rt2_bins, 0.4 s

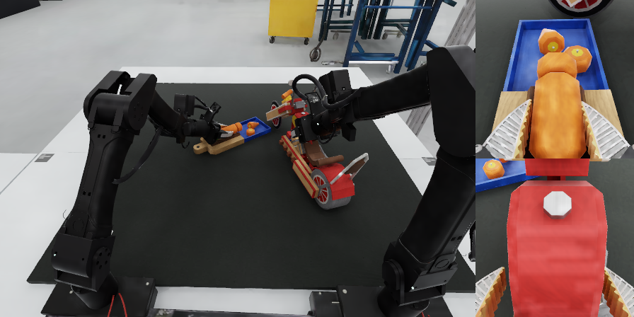R 434 -171 127, 66 22 -72, 32 -95 1, 65. L 557 78 44, 53 -74 -42, -82 -58 -1, 34. Camera -195 -3 566, 75 4 -66, 4 -100 -1

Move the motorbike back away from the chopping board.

0 128 128 127 128 129 128 74 128 128 128 128 128 128 254
